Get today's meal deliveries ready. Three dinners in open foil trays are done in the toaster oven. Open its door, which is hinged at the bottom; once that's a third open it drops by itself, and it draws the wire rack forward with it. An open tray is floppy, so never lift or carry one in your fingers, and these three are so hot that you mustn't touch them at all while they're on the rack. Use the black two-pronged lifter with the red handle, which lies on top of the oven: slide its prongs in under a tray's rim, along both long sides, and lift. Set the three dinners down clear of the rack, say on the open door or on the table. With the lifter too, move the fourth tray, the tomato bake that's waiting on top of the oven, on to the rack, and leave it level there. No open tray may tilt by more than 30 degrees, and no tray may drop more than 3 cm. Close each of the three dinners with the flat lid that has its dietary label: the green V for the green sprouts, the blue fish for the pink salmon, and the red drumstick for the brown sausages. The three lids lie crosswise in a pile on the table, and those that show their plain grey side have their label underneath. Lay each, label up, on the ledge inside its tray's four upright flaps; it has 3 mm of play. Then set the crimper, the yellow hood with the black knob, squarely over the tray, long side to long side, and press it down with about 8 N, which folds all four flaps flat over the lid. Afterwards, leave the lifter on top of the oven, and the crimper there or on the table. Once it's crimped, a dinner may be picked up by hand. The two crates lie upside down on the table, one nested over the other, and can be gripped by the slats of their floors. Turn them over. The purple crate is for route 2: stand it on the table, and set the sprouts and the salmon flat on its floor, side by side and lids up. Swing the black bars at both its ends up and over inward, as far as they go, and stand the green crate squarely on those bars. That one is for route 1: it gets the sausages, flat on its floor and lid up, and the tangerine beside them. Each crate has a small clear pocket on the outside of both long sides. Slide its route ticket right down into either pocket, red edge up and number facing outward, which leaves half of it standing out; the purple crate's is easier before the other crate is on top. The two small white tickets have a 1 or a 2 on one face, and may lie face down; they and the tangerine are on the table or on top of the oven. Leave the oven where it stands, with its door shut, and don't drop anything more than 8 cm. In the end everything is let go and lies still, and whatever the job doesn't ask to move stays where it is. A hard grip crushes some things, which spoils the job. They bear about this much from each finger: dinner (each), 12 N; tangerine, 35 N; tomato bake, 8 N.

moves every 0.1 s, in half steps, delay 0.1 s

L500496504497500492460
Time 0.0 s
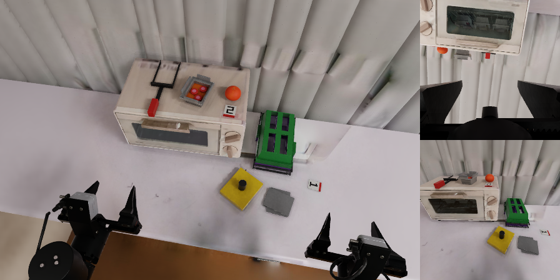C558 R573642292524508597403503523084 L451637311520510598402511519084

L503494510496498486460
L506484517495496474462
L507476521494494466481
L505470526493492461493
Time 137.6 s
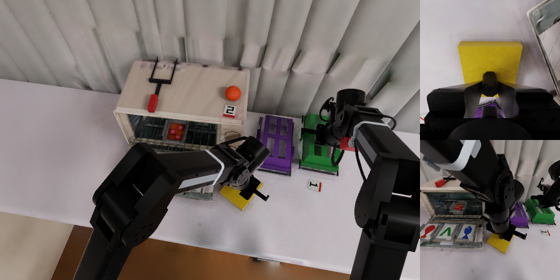C558 R588681361509593535403501522016 L525689332520595524423500564022

R496516497
R496510497
R496510497
R496510497
R496508497
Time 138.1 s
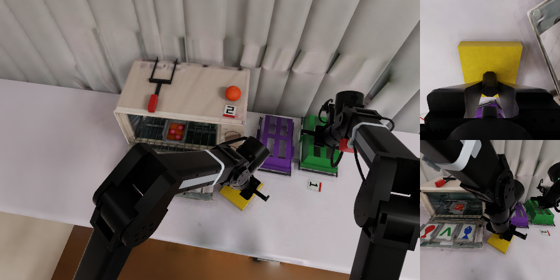C558 R588683361509593535402501522016 L525689332520595524423500564022

R496504497
hold
hold
hold
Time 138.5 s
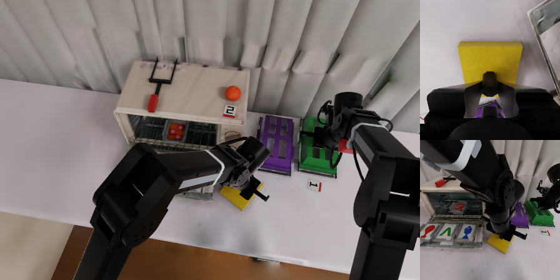C558 R588684361508594534402501522016 L525689332520595524423500564022

hold
R500500500500500498516
R500500500500502498516
R502500500500502498513
R504500498
hold
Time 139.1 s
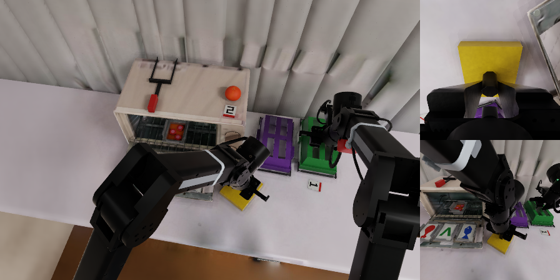C558 R587684361509593535402501521030 L525689332520595524423500564022

hold
hold
R497482492 L496476498
R492464487 L494454497498500502490
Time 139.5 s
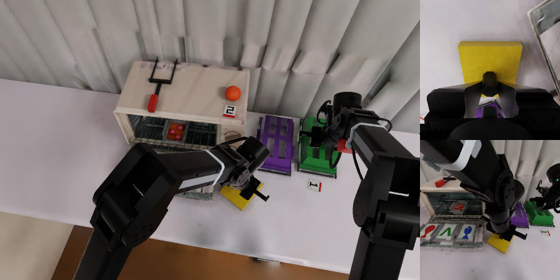C558 R587684361509594534402502522031 L525689332520595524423500564022

R471462489 L483434490500496504490
R451472492 L474428485501494506490
R439482491 L463430478501492510490
R459488495 L472458487501492508490
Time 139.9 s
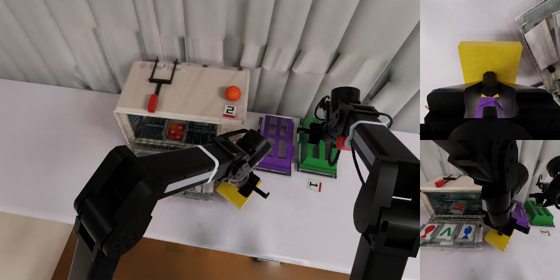C558 R582677359510593534402502522031 L521677329517596524423498563022

R458496499 L468460486501492510490
R452502502498500500500 L461454480499490510490
R432502504 L453438475501488512490
R446502504 L466454484501490508490
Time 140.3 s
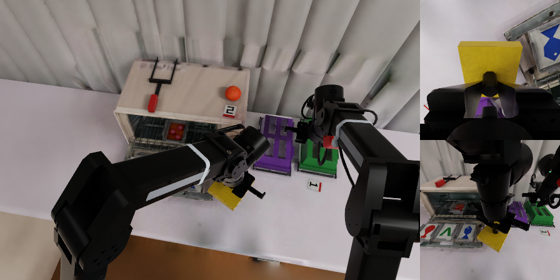C558 R573676359509594534402502521031 L515669325511596524420494559022

R452504504 L456462487501486508490
R452506504 L443458493501480506490
R438510503 L431448494503474508490
R450508502 L452464500505480505490
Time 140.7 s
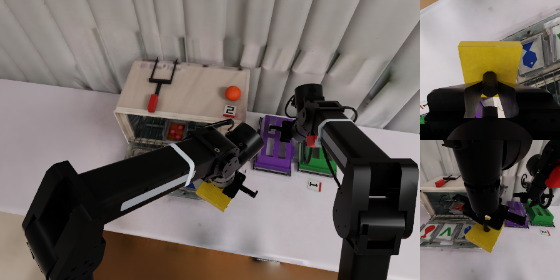C558 R562676360509594534402502521031 L507660322505597525415491552022

R462508501 L447482510504476502490
R468508500 L434492524503468496490
R470508500500500500500 L441490527505470495490
R480506500 L462506537507476489490
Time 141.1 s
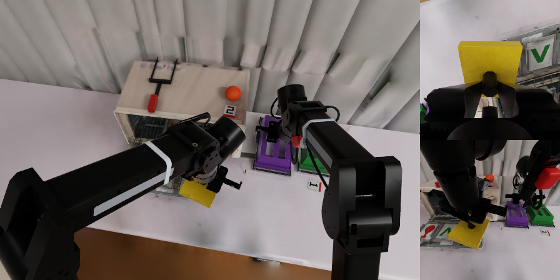C558 R554677361509594534402502521031 L496657324500596526408490537022

R494506501 L477520541506482485490
R502504500 L477524545506482485490
R502504500 L487520540507486487490
R502506500 L491514529505490489490
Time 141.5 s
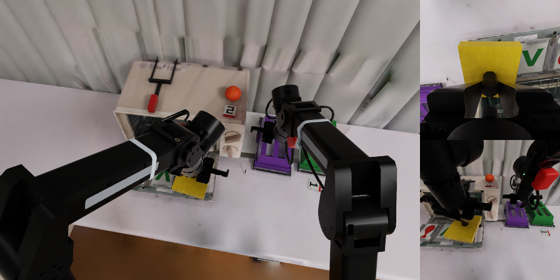C558 R552677361508594534402501520031 L490662330503596529403495526022

R502506500 L496512521503494494490
R502504500 L498514516503496496490
L498514514502496496490
L496512515
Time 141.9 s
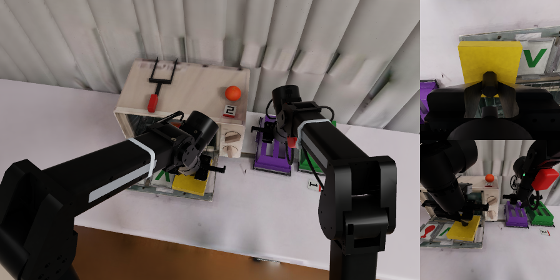C558 R552677361508594534402501520031 L489665332505595530403499522022

L497510512503496496490
L497510510
L497510512
L499506512
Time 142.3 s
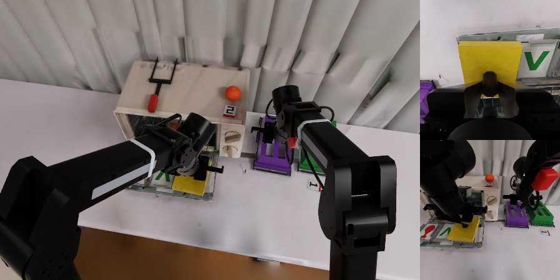C558 R552678361508594534402501520031 L489668333506595530402500521022

L499502508
L499498506
L499496506
L499496506
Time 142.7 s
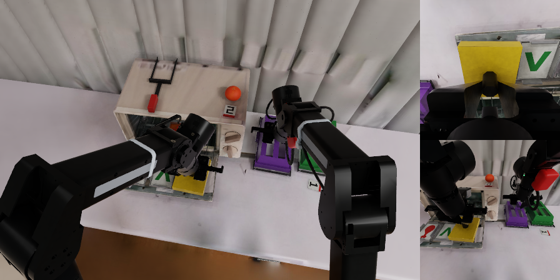C558 R552678361508594534402501520031 L489669334507595530402500521022

L499496506
L501496506
L500496504
L500496504
hold
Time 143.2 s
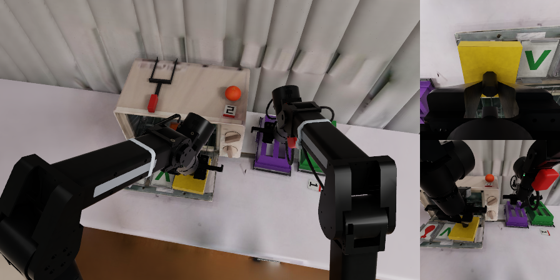C558 R552678361508594534402501520031 L489669335507595531402501520022

hold
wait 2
L500512500
L500524500500498500490
L500530498498498500490
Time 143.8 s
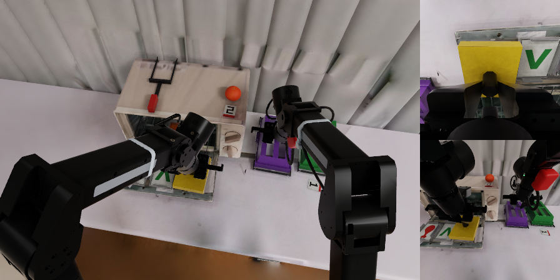C558 R552678361508594534402501520031 L489669335507595531402501520022

L500526496
L500522496498498500490
L500518496
L497520492494500501490
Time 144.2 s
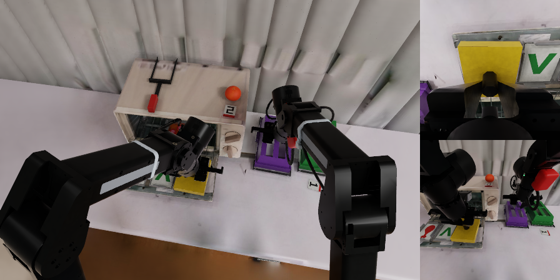C558 R552678361508594534402501520031 L489673335507595532402501520022

L497522490494500501490
L497524488494500503490
L497524488494500503490
L499516492
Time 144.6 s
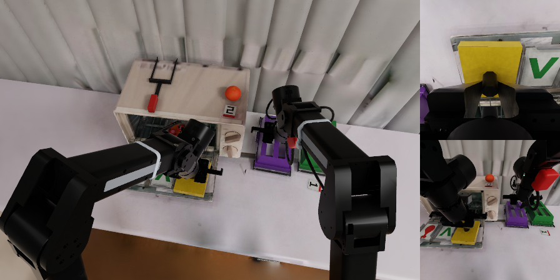C558 R552678361508594534402501520031 L489675335507595530402501519022

L499514490
L499514490
L499514490
L499514490
L499514490
L499514490
L499514490
L499514490
L499514490
L499498494
L500482498500500500490
L498460498
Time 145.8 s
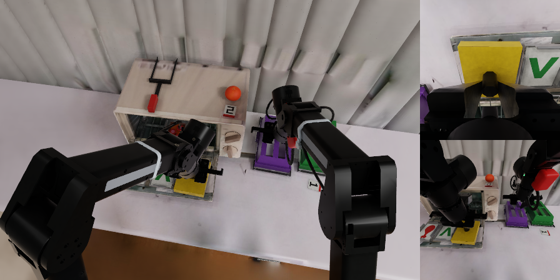C558 R552678361508594534402501520031 L489675335506595530402500519022

L496440502504500498490
L464436506
L432444506500498500490
L424474507
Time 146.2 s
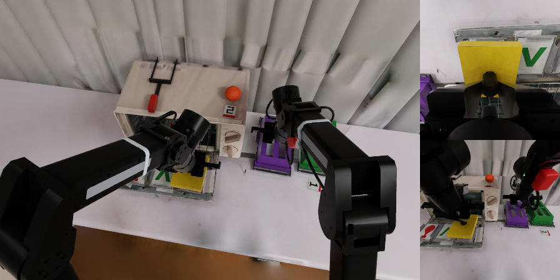C558 R552678361508594534402501520031 L485665336508594532402502518022

L440500503498500502490
L460510501
L470504506
L477500507
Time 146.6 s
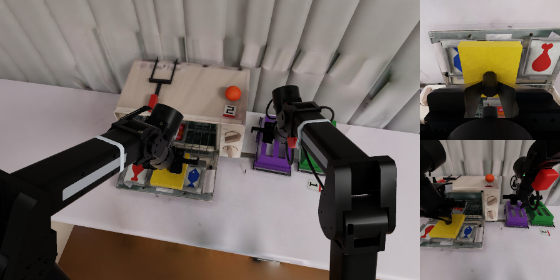C558 R552678361508594534402501520031 L473665336506595530401501516022

L485504506504500500490
L491506505
L493506505
L491506505
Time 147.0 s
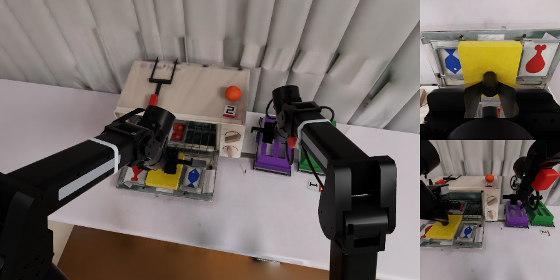C558 R552678361508594534402501520031 L470667337506595531401501516022

L491508505
L491508505
L497504504
hold
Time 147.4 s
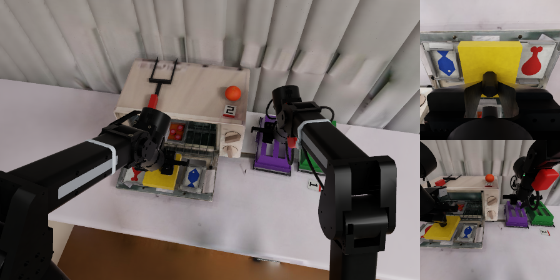C558 R552678361508594534402501520031 L468668337505595531401500516022

L502496502
hold
hold
L502506500
L502514500
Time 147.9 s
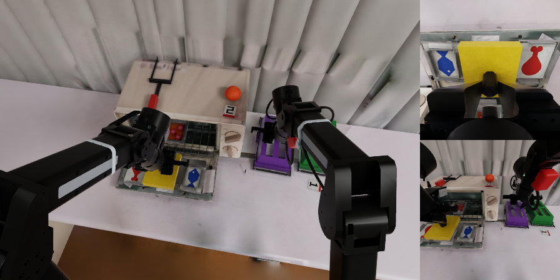C558 R552678361508594534402501520031 L468669337506595532401500516022

L502522498498502500490
L502524498
L502514498
L502512498
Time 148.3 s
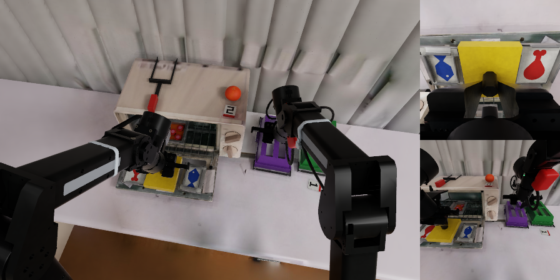C558 R552678361508594534402501520031 L468672337506595531401500517022

L502516496496500500490
L501520494
L499522492
L499522490494500503490
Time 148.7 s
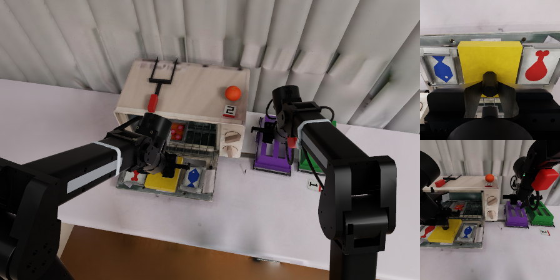C558 R552678361508594534402501520031 L468674337506595532401501517022

L499522490494500503490
L499514490
L501512490
L501512490
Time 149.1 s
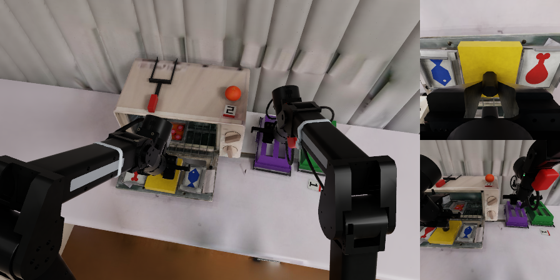C558 R552678361508594534402501520031 L468675337505595531401500517022

L499512490
L501512490
L501512490
L501512490
L501512490
L501512490
L499512490
L499514490
L501516490
L501516490
L501516490
L501516490
L501516490
L501516490
L501516490494500501490
L499516490494500501490
L501516490
L501516490
L501516490
L498516484
L495516478
L493516477494500501490
L495516476492500501490
L495516478490500501490
